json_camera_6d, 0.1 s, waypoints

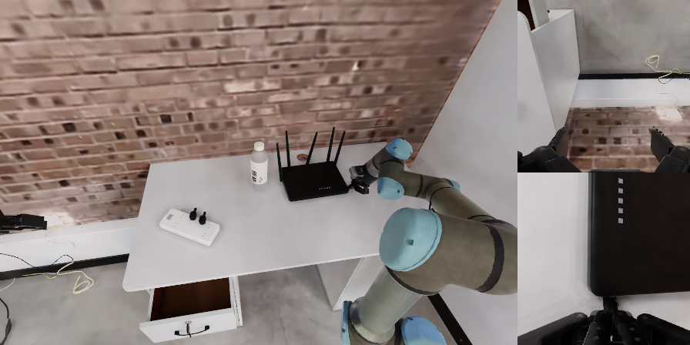R 398 61 1103, -20 44 88, -16 -90 41, 1. L -617 147 685, -6 31 95, -99 10 -10, 88. Camera 817, 0 -73 -69
{"right": {"position": [0.398, 0.061, 1.103], "rotation": [-0.966, 0.061, -0.252, -0.163, -0.898, 0.408], "gripper": 0.001}, "left": {"position": [-0.617, 0.147, 0.685], "rotation": [0.126, 0.945, -0.302, -0.990, 0.100, -0.098], "gripper": 0.088}}

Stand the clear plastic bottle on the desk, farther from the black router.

{"right": {"position": [0.409, 0.048, 1.094], "rotation": [-0.966, 0.061, -0.251, -0.162, -0.900, 0.406], "gripper": 0.000}, "left": {"position": [-0.617, 0.147, 0.685], "rotation": [0.126, 0.945, -0.302, -0.990, 0.100, -0.098], "gripper": 0.088}}
